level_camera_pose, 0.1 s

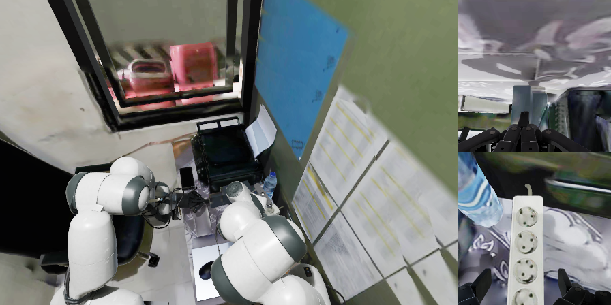R 158 1097 560, 36 92 18, 45 0 -89, 84. L -95 1123 641, 87 44 23, -25 -1 97, 0. Camera 1175, 1 75 66, 100 -2 0
R539774390536592518545500411084 L476781410587544523475499597000

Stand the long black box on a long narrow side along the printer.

L476781410587544523475500597000
